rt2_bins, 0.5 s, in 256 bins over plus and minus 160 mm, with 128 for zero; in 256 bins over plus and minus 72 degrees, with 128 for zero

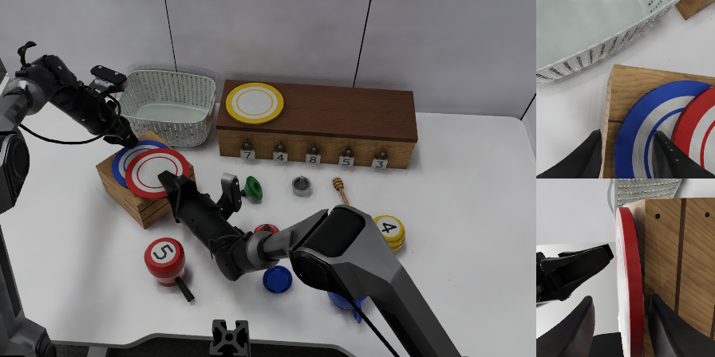R 369 178 101, 70 70 -10, -7 -7 -100, 35. L 463 281 118, 24 -36 -90, -57 -80 17, 31. Camera -205 -59 891, 61 5 -79, 9 -100 0

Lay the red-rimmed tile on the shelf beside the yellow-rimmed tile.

0 127 128 133 128 128 127 255 128 128 127 128 128 128 179
